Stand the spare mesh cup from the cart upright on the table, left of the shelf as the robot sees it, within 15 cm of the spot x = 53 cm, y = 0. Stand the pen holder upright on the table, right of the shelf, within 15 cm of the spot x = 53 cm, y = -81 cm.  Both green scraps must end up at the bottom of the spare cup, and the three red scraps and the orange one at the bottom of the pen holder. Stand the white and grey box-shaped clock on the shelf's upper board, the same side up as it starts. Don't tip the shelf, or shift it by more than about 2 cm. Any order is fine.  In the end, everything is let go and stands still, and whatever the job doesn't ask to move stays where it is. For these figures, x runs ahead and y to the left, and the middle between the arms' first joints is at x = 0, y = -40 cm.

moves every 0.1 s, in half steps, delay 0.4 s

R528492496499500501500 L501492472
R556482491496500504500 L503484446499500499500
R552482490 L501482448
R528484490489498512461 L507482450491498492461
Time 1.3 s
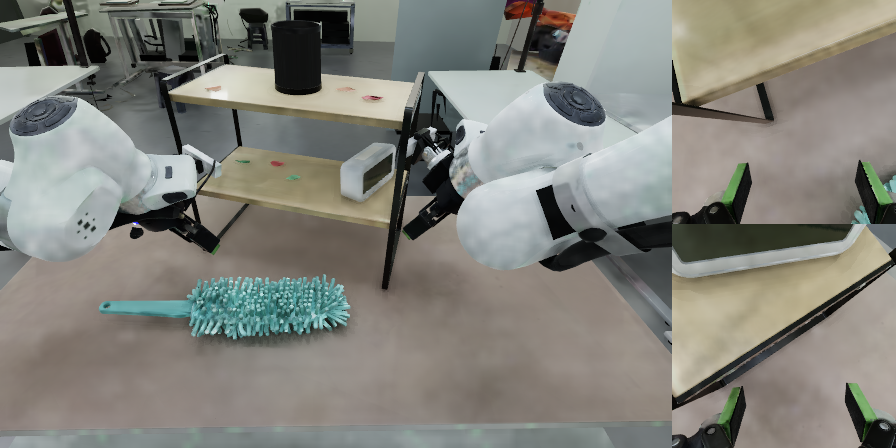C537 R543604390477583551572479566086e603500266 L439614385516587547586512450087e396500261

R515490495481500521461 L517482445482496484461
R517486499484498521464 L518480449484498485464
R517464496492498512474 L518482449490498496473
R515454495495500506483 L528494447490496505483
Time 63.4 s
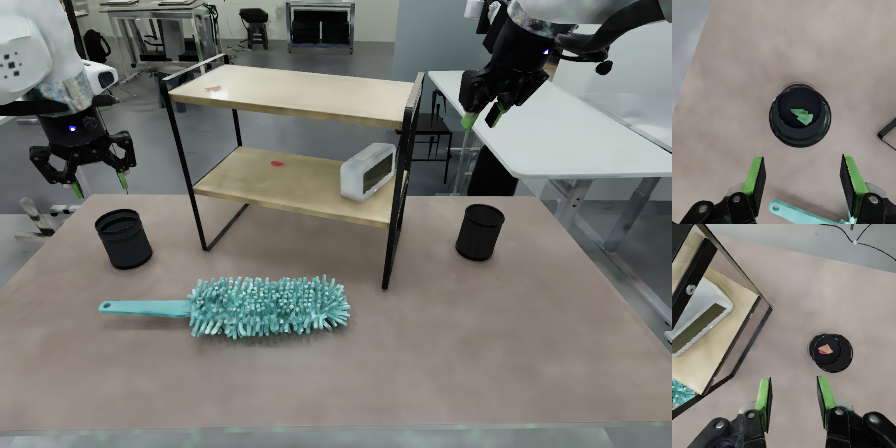C537 R560556400488593534594500534042e602500262 L398591390489598519585500552065e392500262

R474462493501490501500
R469472496503490503500
R453468496503486503500
R439450494504484504500
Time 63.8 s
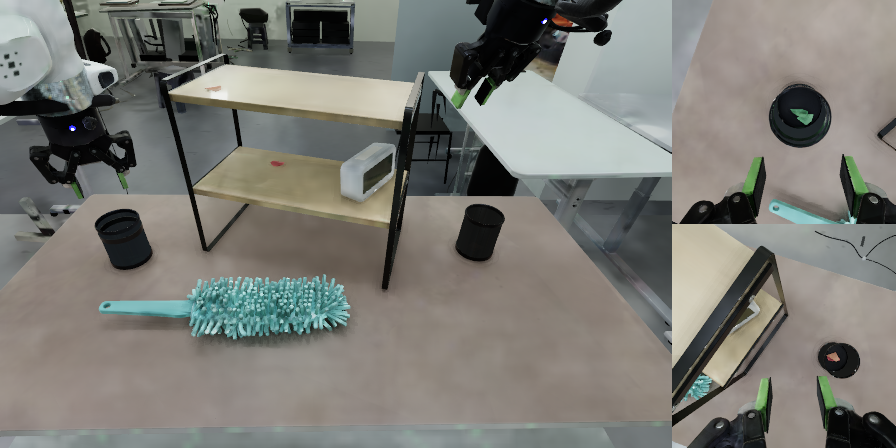C537 R553546398483592536591500543042e602500262 L398591390489598519585500552065e392500262

R466470496500490503500
R462484501502490504500
R443486500504484504500
R425476497506482505500
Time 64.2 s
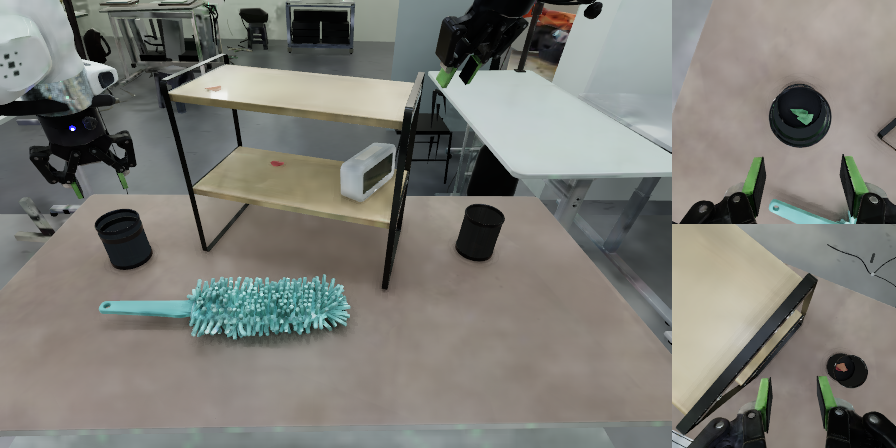C537 R544538398479590538586499550042e602500263 L398591390489598519585500552065e392500262

R456486498501490501500
R459492504500490503500
R442494502503486503500
R422492500506484505500
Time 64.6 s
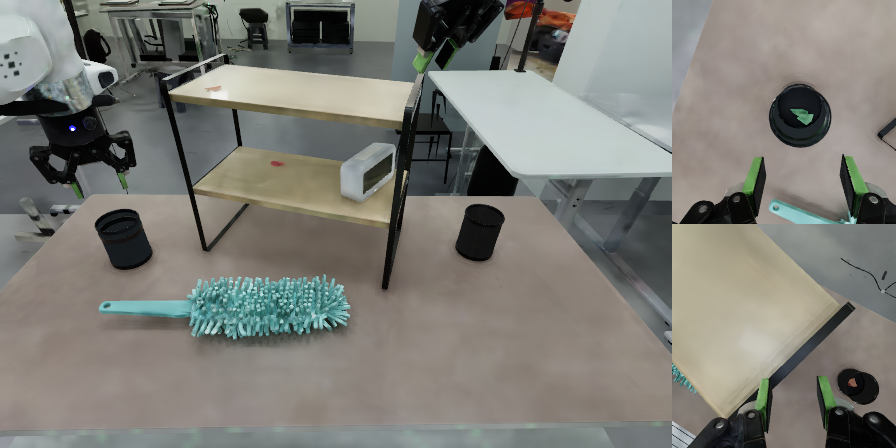C537 R532535398473589538581500558042e601500266 L398591390489598519585500552065e392500262

R455496500503492503500
R459498501502492504500
R443496500502486504500
R422498500503484505500
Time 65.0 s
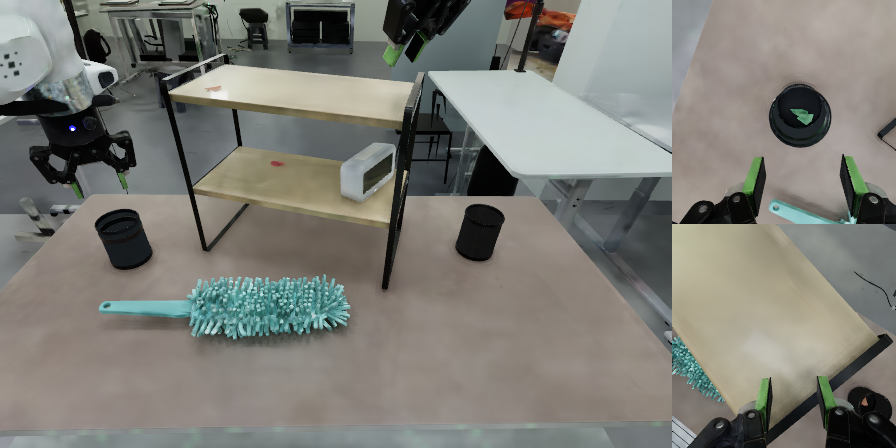C537 R521534398469587538576499565042e599499270 L398591390489598519585500552065e392500262

R453498504502490504500
R458498502502490504500
R443498500502488504500
R422502503503486505500
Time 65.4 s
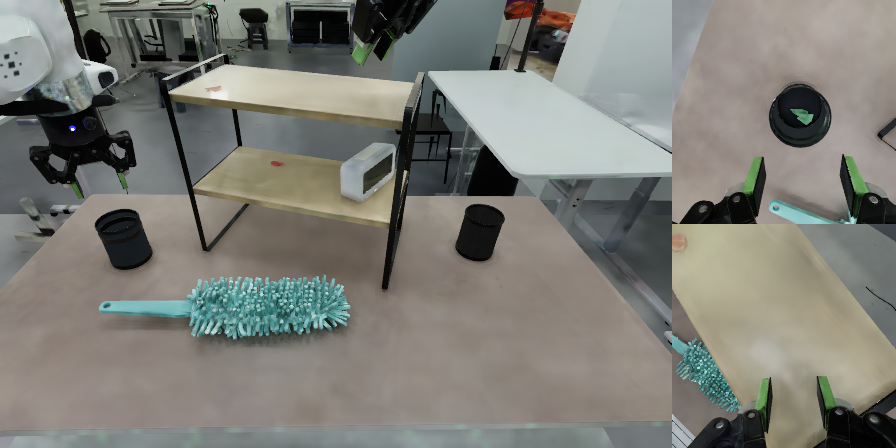C537 R510534398464586537571500571042e597500273 L398591390489598519585500552065e392500262

R452500506503490503500
R458498502503490503500
R443496500502486504500
R422504503503484505500
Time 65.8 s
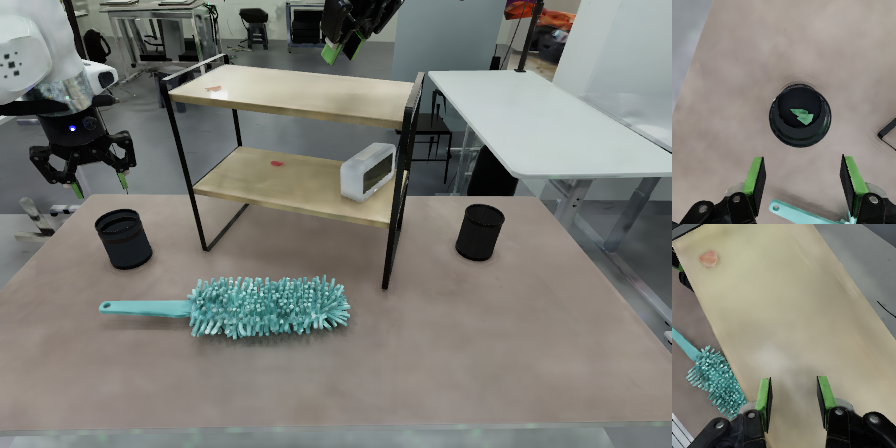C537 R498535399458584535565500576042e594500278 L398591390489598519585500552065e392500262

R454502507502492504500
R458498502502492504500
R443498500502486504500
R422506506502484504500
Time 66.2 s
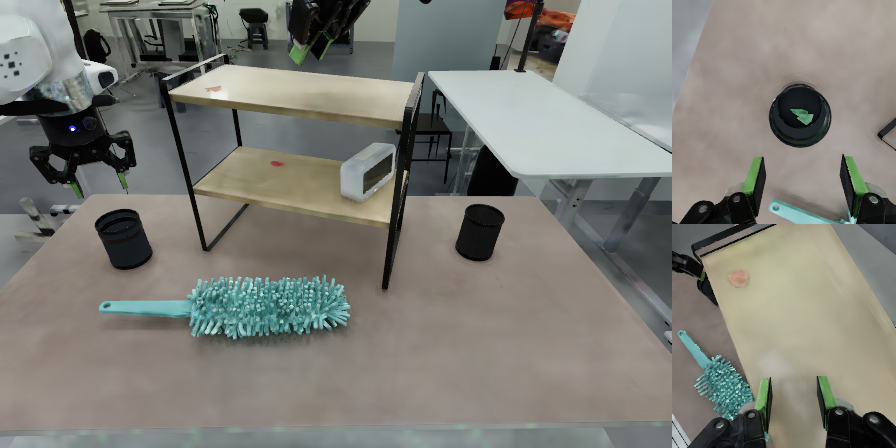C537 R485536400453582533558500582042e589501285 L398591390489598519585500552065e392500262

R452504508502490504500
R458498505502492504500
R453498501502488504500
R441506506502488504500
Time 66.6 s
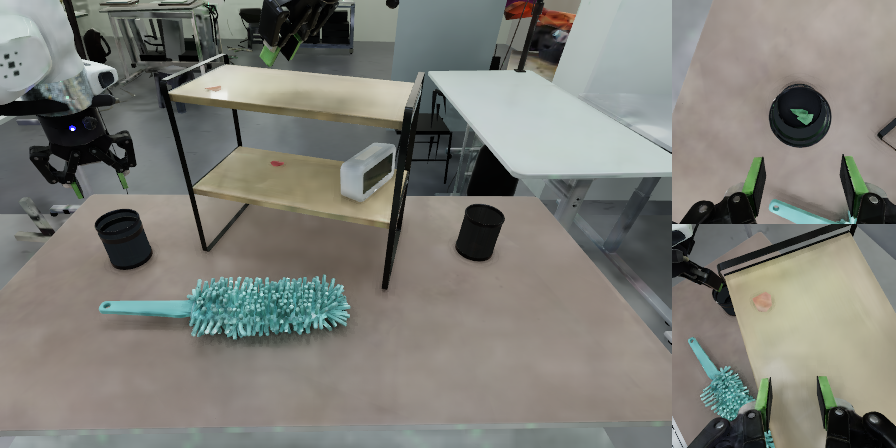C537 R474537401449580531551500586042e586503290 L398591390489598519585500552065e392500262

R455506511502490504500
R473498503501494501500
R477496498499494501500
R479500503500494500500
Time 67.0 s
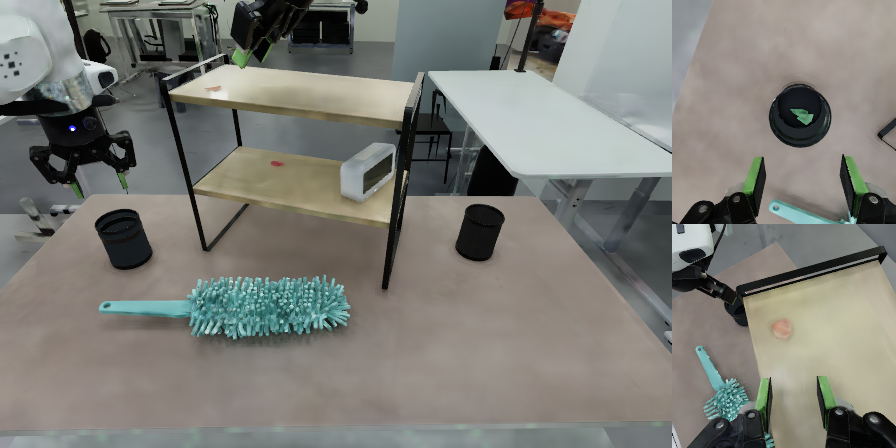C537 R464538403445578528545500589042e581506296 L398591390489598519585500552065e392500262

R479502505
R482502502501496501500
R484498499
R487500502500496503500
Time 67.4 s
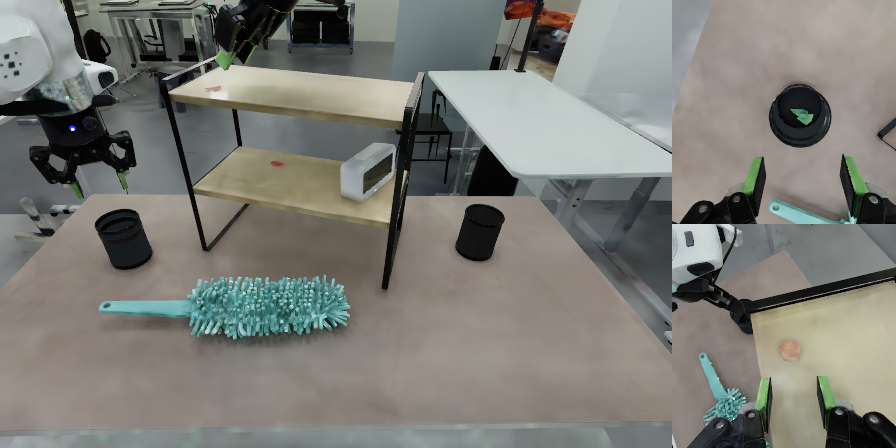C537 R459538404443578526542500591042e578508300 L398591390489598519585500552065e392500262

R485500502
R486500501
R493498499
hold
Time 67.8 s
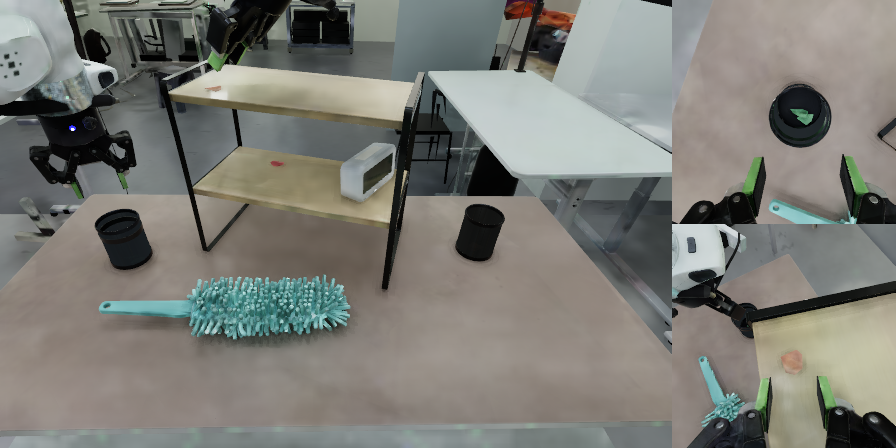C537 R456538404441577526540500592042e576510302 L398591390489598519585500552065e392500262

hold
hold
hold
hold
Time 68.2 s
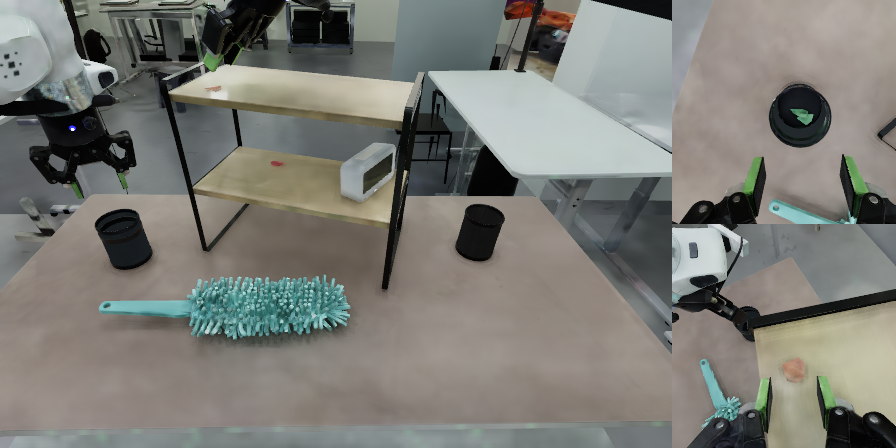C537 R455539405441577525539500592042e575511304 L398591390489598519585500552065e392500262

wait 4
R488516505
R478528507
R474532511
R482520511
R488512508
R489512506
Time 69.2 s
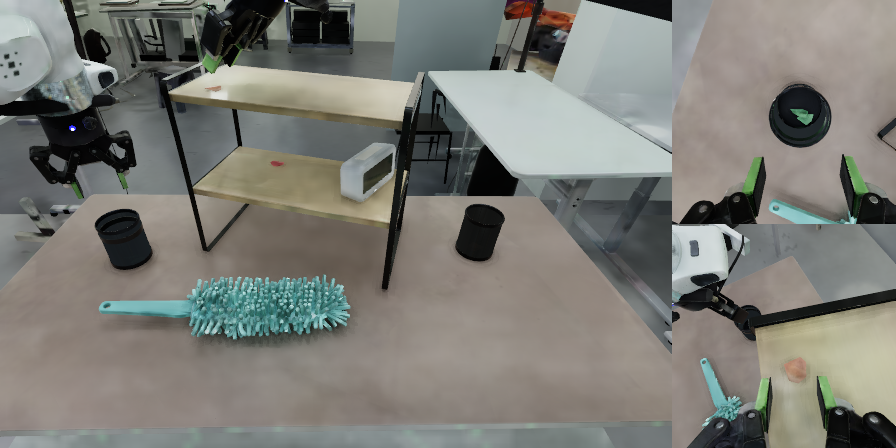C537 R452543405441577525539500592042e574512305 L398591390489598519585500552065e392500262

R488514508
R491510508
R490506505
R490508505
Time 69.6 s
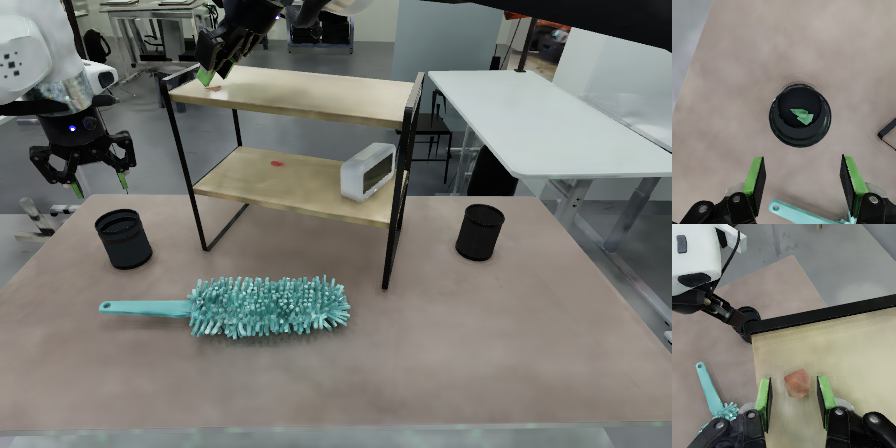C537 R450546406441577525539500592042e572513306 L398591390489598519585500552065e392500262

R492510506
R492510506
R495504503
R497504503
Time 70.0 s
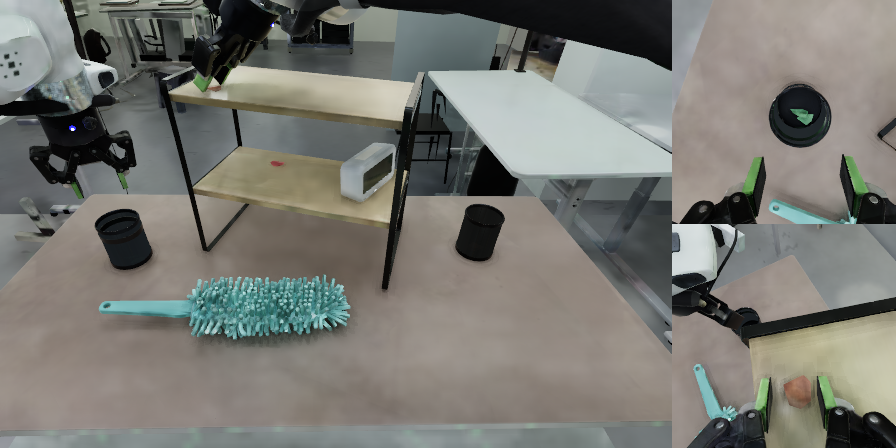C537 R448548407441577525539500592042e571514307 L398591390489598519585500552065e392500262

R497504503
R497504503
R497504503
R497504503
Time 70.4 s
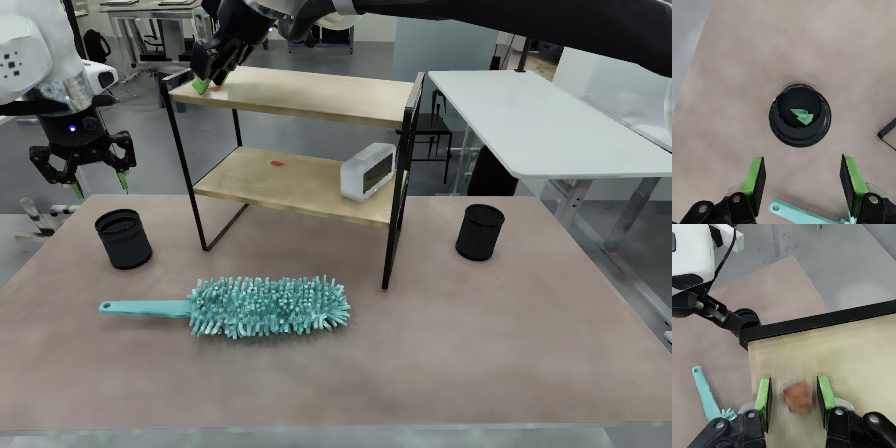C537 R448548407441577525539500592042e571515308 L398591390489598519585500552065e392500262

R499504501
R499504501
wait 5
R500502500500498500460
R500500500500498500460
R501500501500498500460
R503502503500500500470
R504498501500500500476
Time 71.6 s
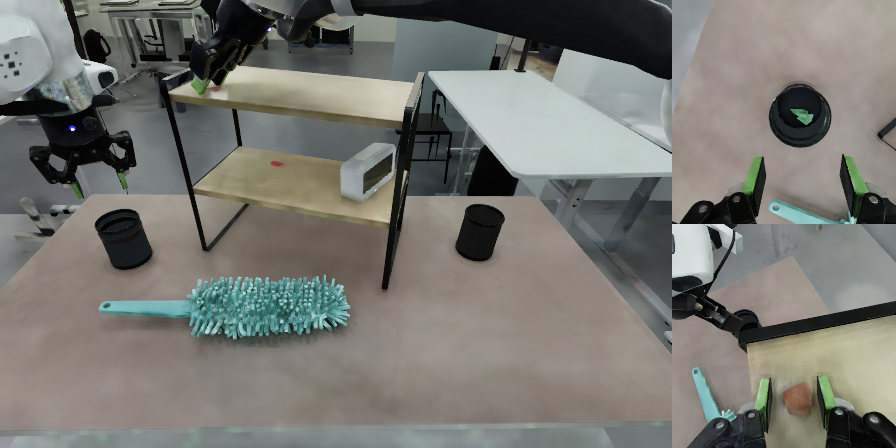C537 R447548407440576525539500592039e571515308 L398591390489598519585500552065e392500262

R504498501500500500476
R503498500499500499477
hold
hold
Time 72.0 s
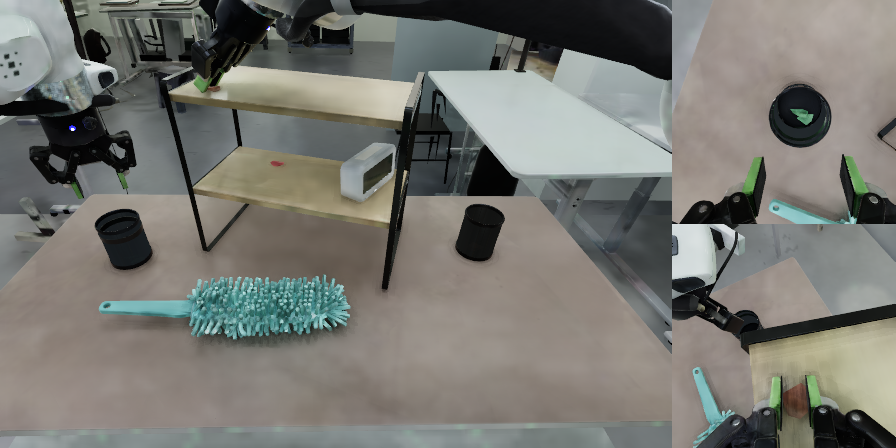C537 R447548407440576525539500592023e570515308 L398591390489598519585500552065e392500262

hold
hold
hold
hold
hold
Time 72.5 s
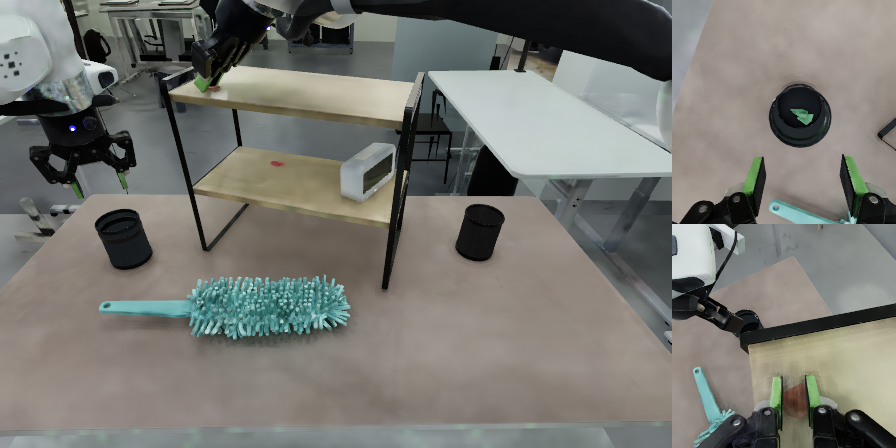C537 R447548407441577525539500592022e570515308 L398591390489598519585500552065e392500262

hold
R503472500
R504444498500502500490
R530428497498518496490
R555438495498532493490
R568462493498530493490
R567480490496524496490
R568490496496522496490
R541490496500514497490
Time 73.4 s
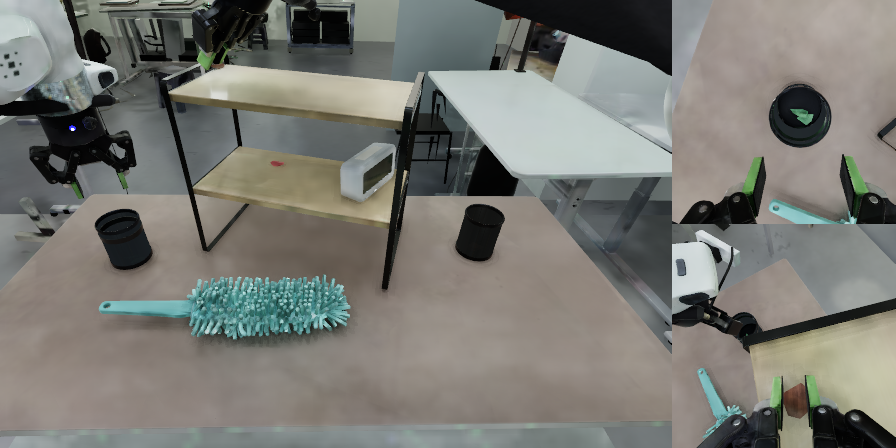C537 R454536407447579531550500587022e572513305 L398591390489598519585500552065e392500262

R541492491500514497490
R555496493497518497490
R573494493497520497490
R548492492499512499490
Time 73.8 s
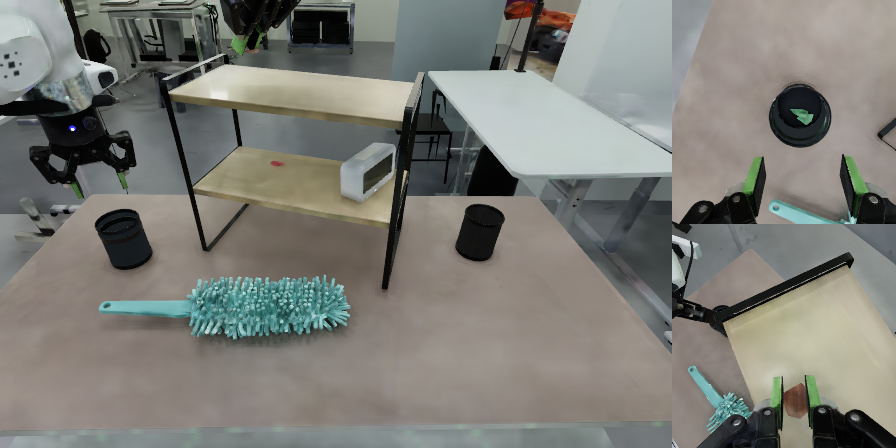C537 R467532406455581537563500578022e578507298 L398591390489598519585500552065e392500262

R544498493499512499490
R555500495497518497490
R575496491497520497490
R545494489499512499490
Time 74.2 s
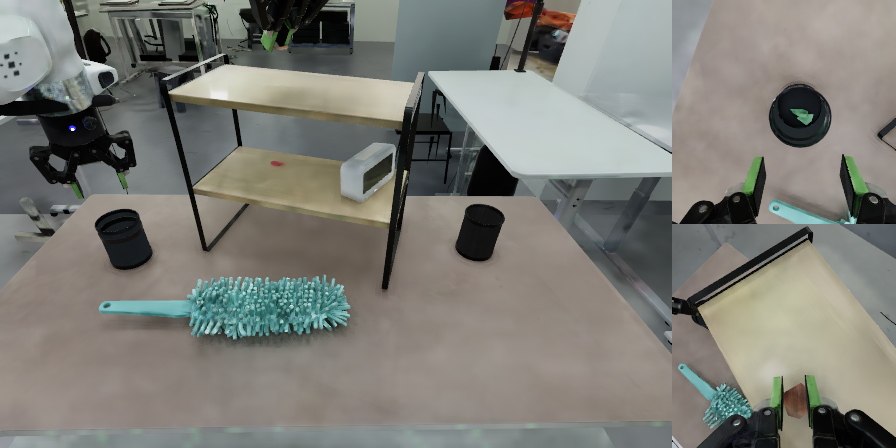C537 R480531405461583540572500569022e584504292 L398591390489598519585500552065e392500262

R541500493499512499490
R554502497497518497490
R575498491497518497490
R548496489499512499490
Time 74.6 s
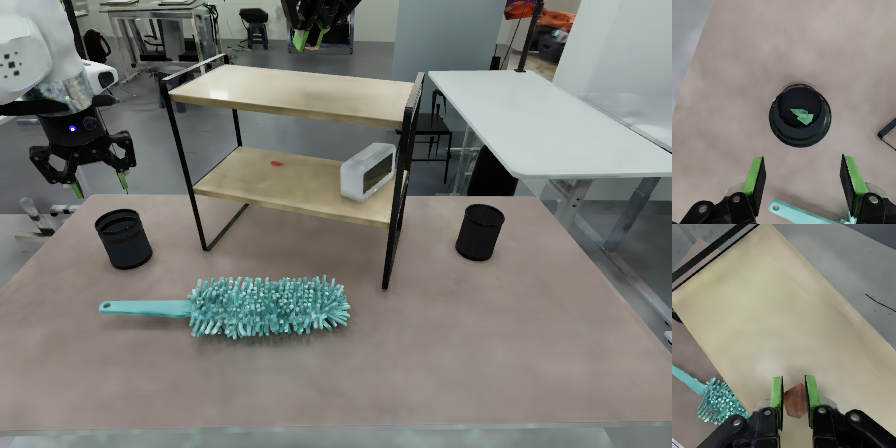C537 R493531404468585543581500559022e589502285 L398591390489598519585500552065e392500262

R544502493499512499490
R552504496499516499490
R570500493496518499490
R546498490497512500490
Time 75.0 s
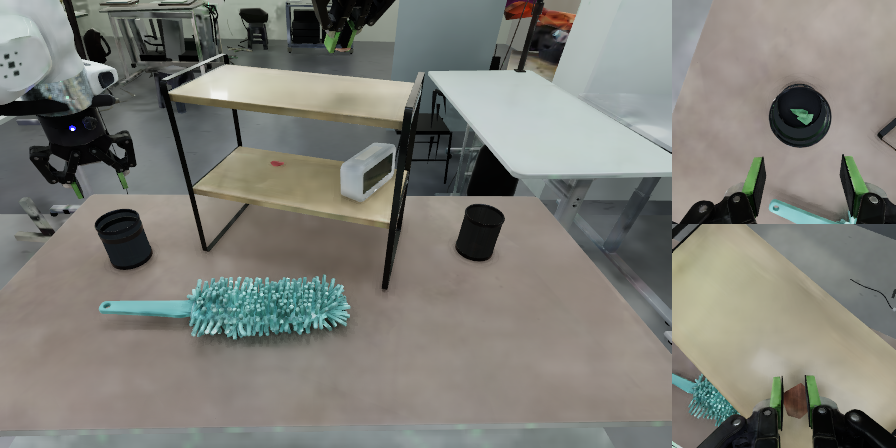C537 R505531403475586544587500550022e593500281 L398591390489598519585500552065e392500262

R542502495499512499490
R554508497499518499490
R572506492496520499490
R545500492497512500490
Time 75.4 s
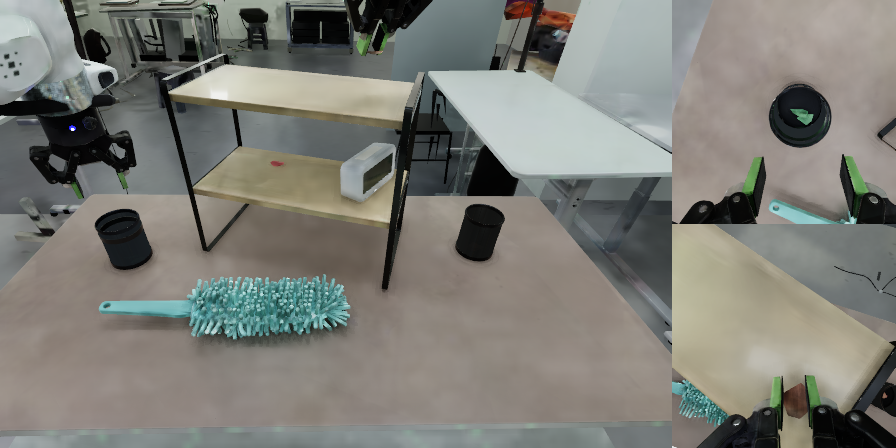C537 R517532401481588544592500540022e597500276 L398591390489598519585500552065e392500262

R541506496499512499490
R552514496496518499490
R570516493496520499490
R544506493497512500490
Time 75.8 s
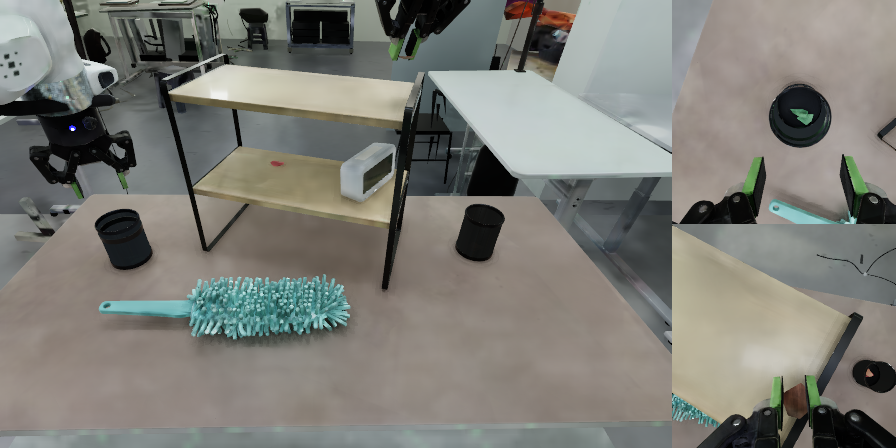C537 R529533401487589544596500528022e600499272 L398591390489598519585500552065e392500262

R535518497499514499490
R543532500497520500490
R558538501496522499490
R537522498499514501490
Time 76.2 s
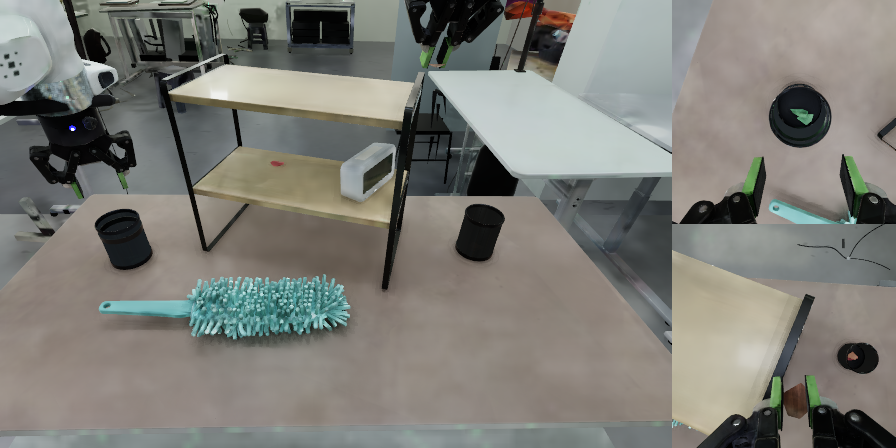C537 R541536400493591542599500515022e602499268 L398591390489598519585500552065e392500262

R527528500497514500490
R530544503497518500490
R541558505496522499490
R524536506499514501490
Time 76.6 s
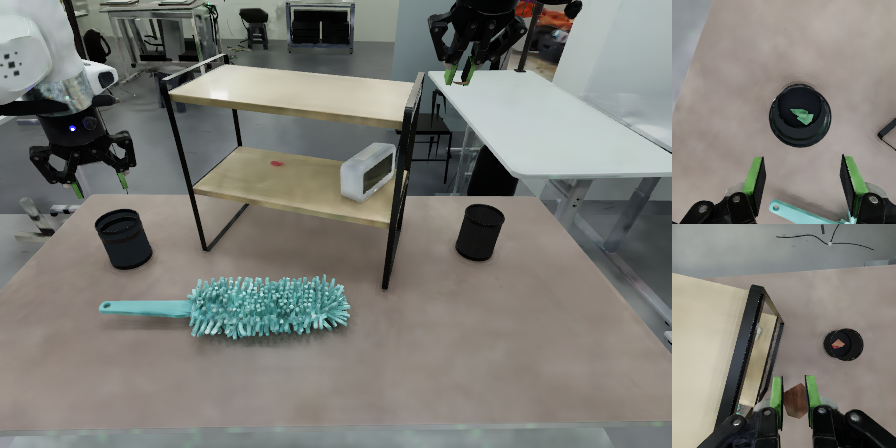C537 R551543400500592539600500501022e603499266 L398591390489598519585500552065e392500262

R520536505499512501490
R524546506497518503490
R532564507496520502490
R516540509500512500490
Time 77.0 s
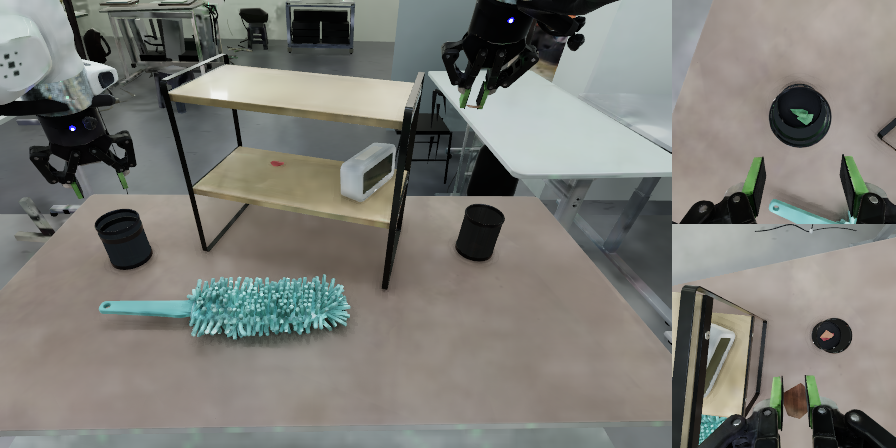C537 R559553400505593535599500486022e603499266 L398591390489598519585500552065e392500262

R515538508499512501490
R522548506497518503490
R529566510496520502490
R515542510499512501490
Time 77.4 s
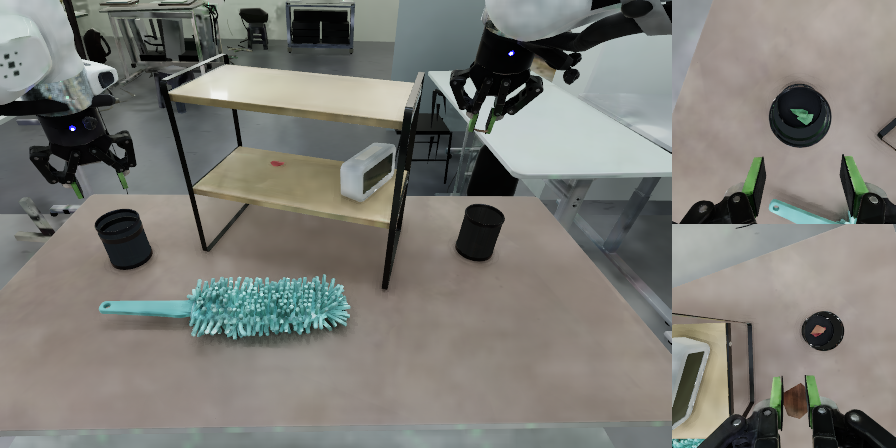C537 R565563400508594532597500475022e602499267 L398591390489598519585500552065e392500262

R513540506499512501490
R519548506497518503490
R525568511496520502490
R513544512499514501490
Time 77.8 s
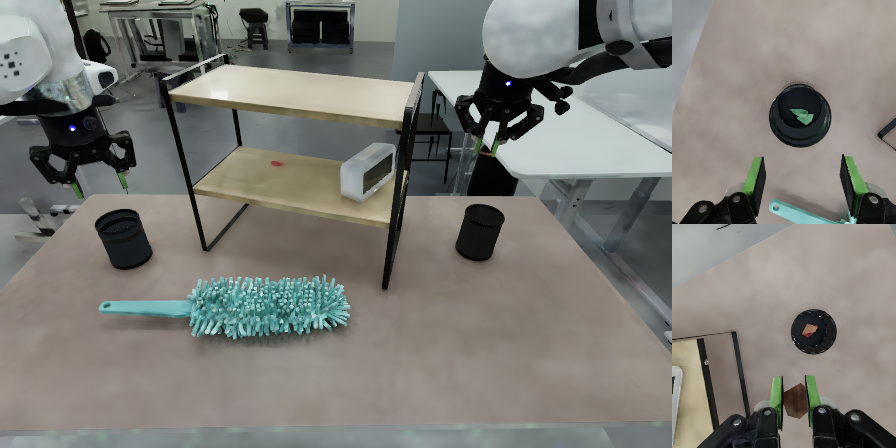C537 R570574401511595528593500463022e601499270 L398591390489598519585500552065e392500262

R512540511499514501490
R515544508500516503490
R515554510499514501490
R509542511499512501490
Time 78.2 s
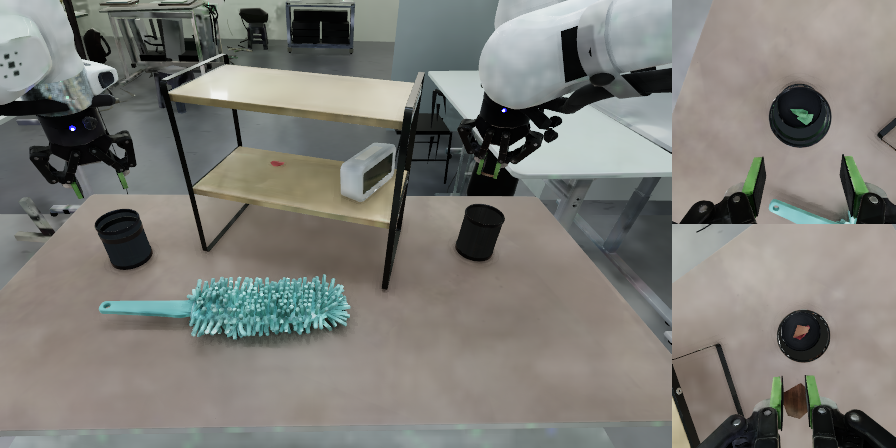C537 R574585402513596523587500451022e600499274 L398591390489598519585500552065e392500262

R505522507499508501490
R505518507500506503490
R502518507500506503490
R500520506500506503490
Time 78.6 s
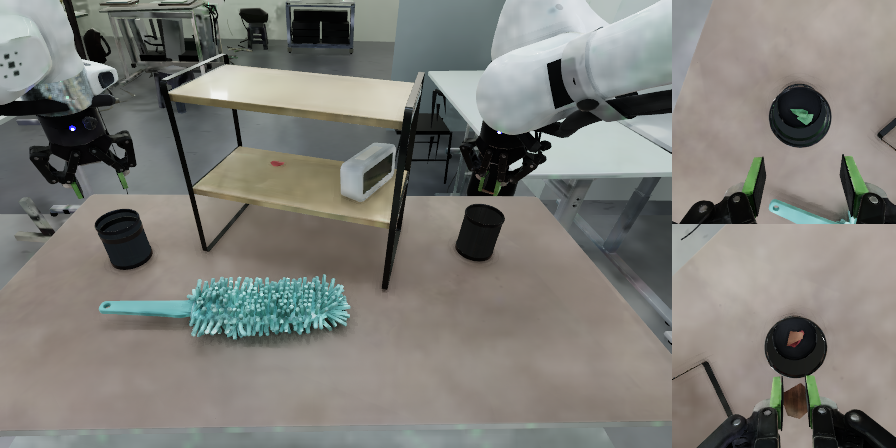C537 R578595403515597520581500441022e599500279 L398591390489598519585500552065e392500262

R499516507
R500512506501504501490
R500512506
R500512506500504500490
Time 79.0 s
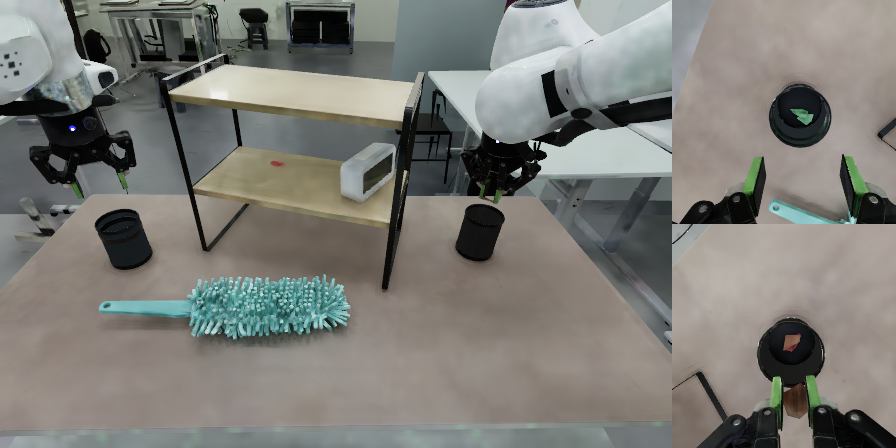C537 R579599403515597518578500437022e599500281 L398591390489598519585500552065e392500262

R500512506
R498506506
R498500506
R496498504
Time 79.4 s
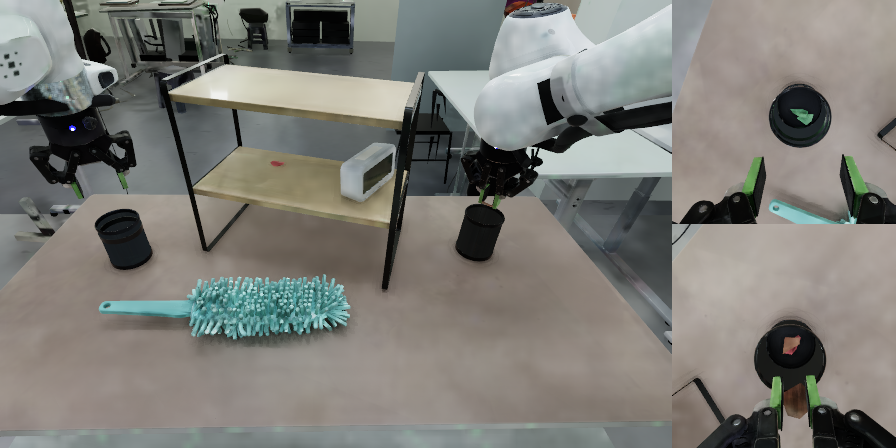C537 R580602404515597517576500435022e599500282 L398591390489598519585500552065e392500262

R496498504
R496498504
R496498504
hold
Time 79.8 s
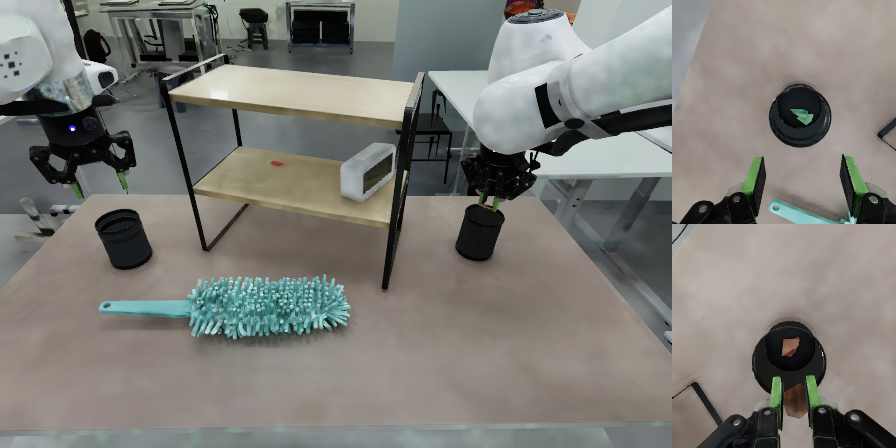C537 R580603404515597517576500435022e598500283 L398591390489598519585500552065e392500262

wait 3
R499524501500502500490
R496546502499504501490
R496540502
R502528504
R506522502
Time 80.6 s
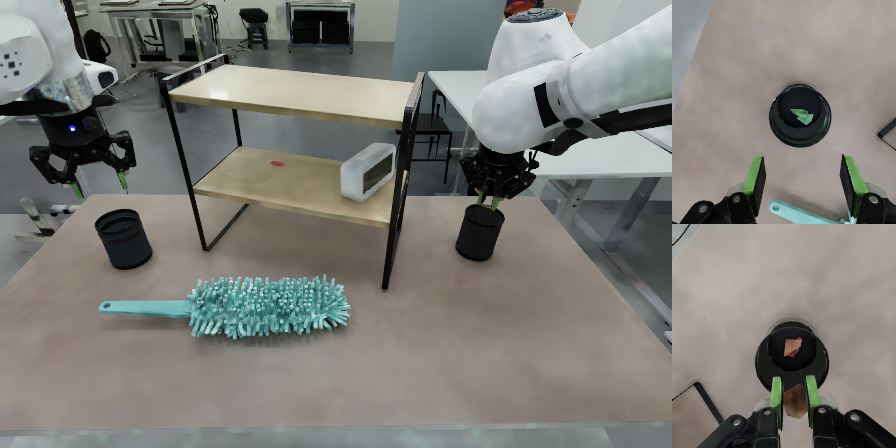C537 R579605404515597517575500434022e598501285 L398591390489598519585500552065e392500262

R504532504
R503524505
R503514503
R504512501
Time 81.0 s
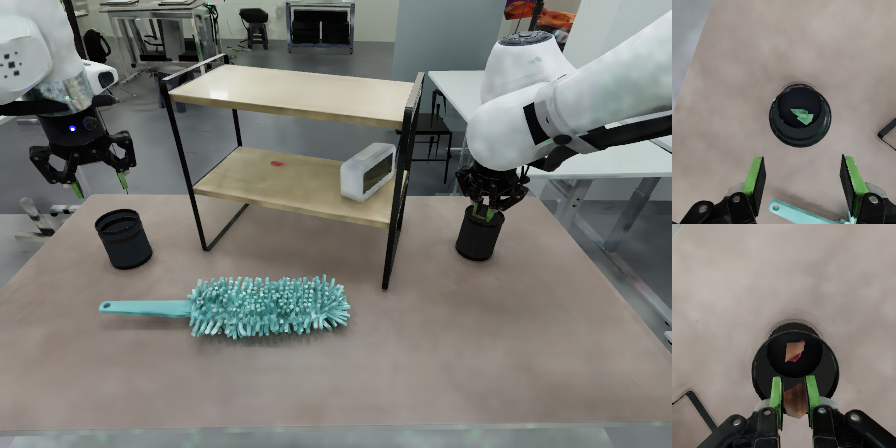C537 R580611405515598516575500433022e597501288 L398591390489598519585500552065e392500262

R504516501
R504516504
R503512503
R503514503
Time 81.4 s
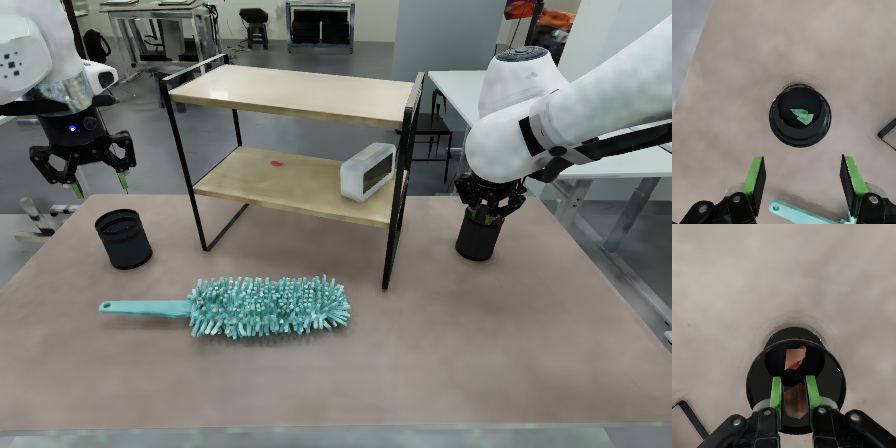C537 R580616406515598516575500433022e597502291 L398591390489598519585500552065e392500262

R503510500
R503504500503500500514
R501500499503500500508
R501500499500500500508
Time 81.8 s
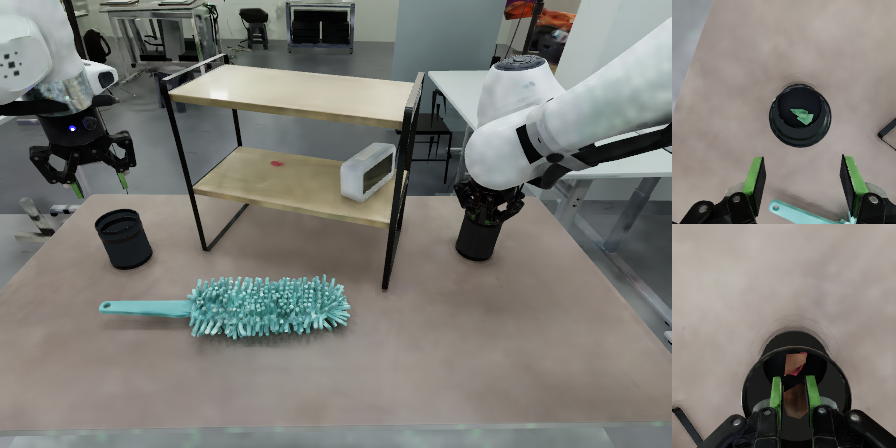C537 R580619406515598516575500433022e597502293 L398591390489598519585500552065e392500262

R501500496
hold
hold
hold
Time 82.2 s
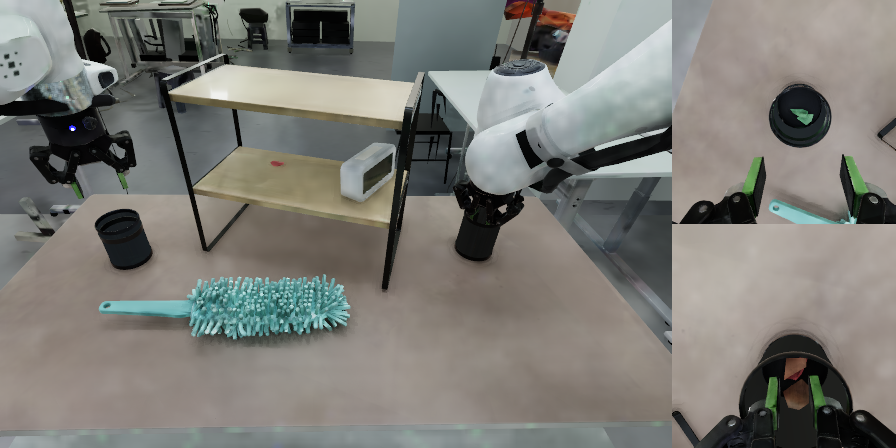C537 R581619407515597518575501433030e597502293 L398591390489598519585500552065e392500262

hold
hold
hold
hold
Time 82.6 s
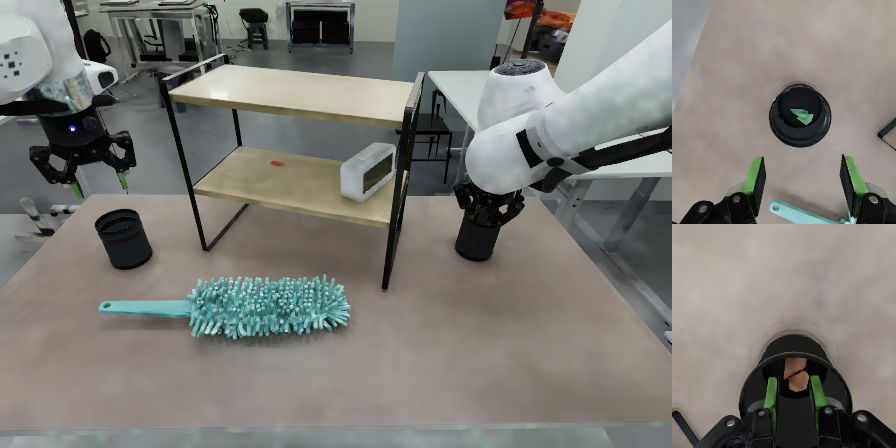C537 R581619406515597517575500433030e597502291 L398591390489598519585500552065e392500262

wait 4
R494470495
R491438489
R483402480503500497500
R480396471505500494500
R476428457512500489540
R479458449516498485540
R475476443518498486540
R484480470512500492531
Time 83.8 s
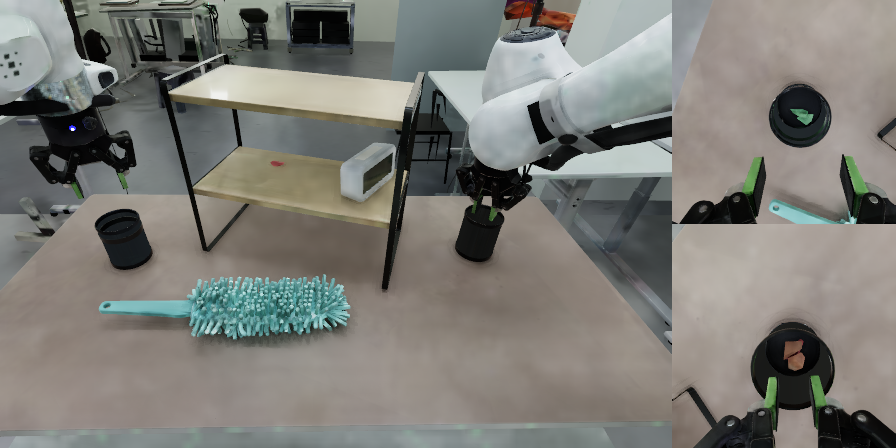C537 R577601401517597520575500434031e598500280 L398591390489598519585500552065e392500262

R485482468509500492523
R479488457512498489514
R467482438516498488505
R483484458512500492500
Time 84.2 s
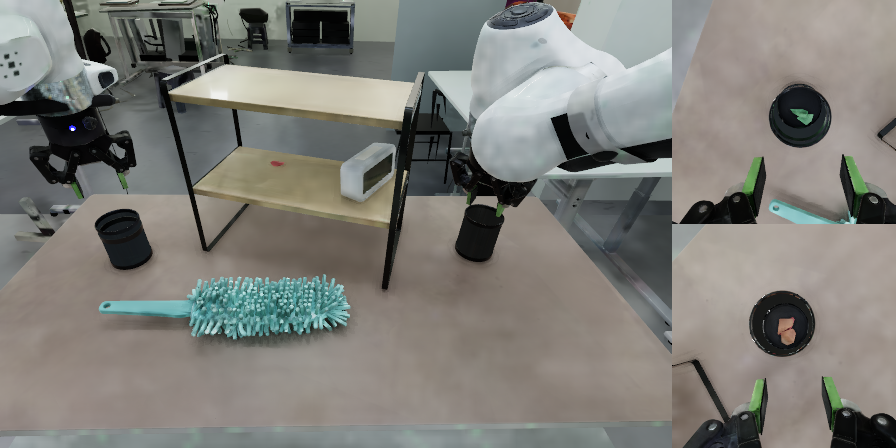C537 R572596391524593528576501435059e600500267 L398591390489598519585500552065e392500262

R484488470509500492500
R472490462511500491500
R460486440515498489500
R479488460509500492500
